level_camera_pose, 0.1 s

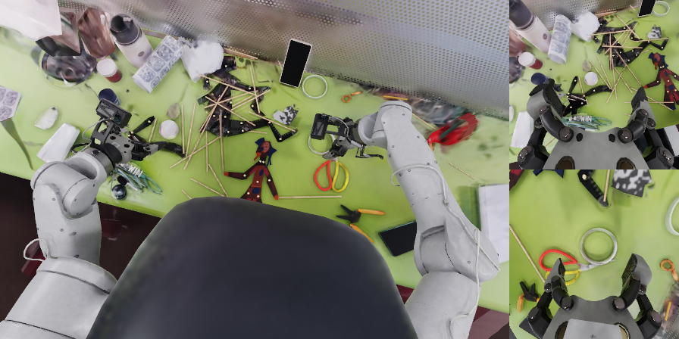R 231 903 269, -41 90 11, 27 0 96, 110. L -291 750 251, 37 61 70, 88 2 -48, 121. Camera 960, 0 98 19, 100 0 0
R558726317459590511527500596110 L427688313537561570588502452121

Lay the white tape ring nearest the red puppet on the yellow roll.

R557725319459591511526500597110
